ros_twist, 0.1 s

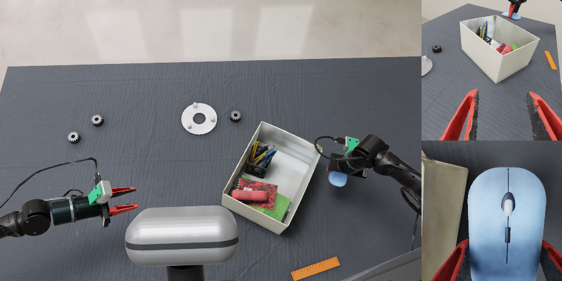R 390 -464 155, 13 -2 -99, -31 -95 -2, 56. L 302 158 286, 25 -91 -34, -95 -30 11, 39. Camera 27 -46 1208, 43 -2 -90, -5 -100 0

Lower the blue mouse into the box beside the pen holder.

right_twist: {linear: {x: 0.010, y: 0.086, z: 0.150}, angular: {x: 0.06, y: 0.08, z: -0.35}}
right_gripper: {position: 0.015}
left_twist: {linear: {x: 0.000, y: 0.000, z: 0.000}, angular: {x: 0.00, y: 0.00, z: 0.00}}
left_gripper: {position: 0.040}
